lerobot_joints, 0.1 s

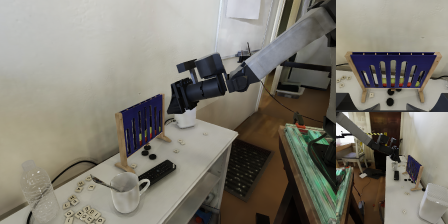R joints 6 105 61 21 18 7, 507 11 247, 90 -20 -38, -22 -98 0, 45. Camera 318 567 504, 32 -85 -41, -94 -35 0
{"j1.pos": 6.4, "j2.pos": 104.8, "j3.pos": 60.6, "j4.pos": 20.6, "j5.pos": 17.6, "j6.pos": 7.4, "grip.pos": 61}

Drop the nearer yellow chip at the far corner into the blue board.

{"done": true}
